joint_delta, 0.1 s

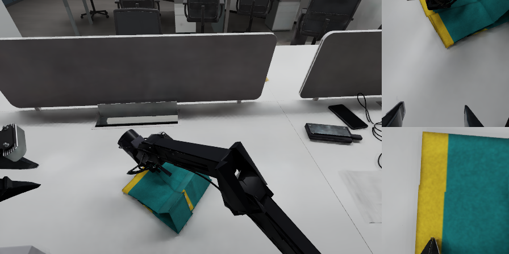R joints 52 145 124 -42 26 86, 427 108 16, 56 4 -83, -54 -74 -40, 0. L joints 37 74 77 -92 41 101, 232 328 240, 37 -51 -77, -88 -47 -11, 54. Camera -35 -5 621, 72 -4 -69, -6 -100 0

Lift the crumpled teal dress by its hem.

R499496497503490498500 L500500500500500500499
